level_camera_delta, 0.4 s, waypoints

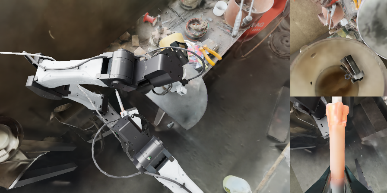R -58 664 60, -31 90 32, 92 20 34, 18. L 94 470 289, 55 41 72, -59 80 -1, 79. Camera 849, 0 96 29, 100 0 0

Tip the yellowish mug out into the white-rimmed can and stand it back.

R500500500500500500486 L495505500516497508489
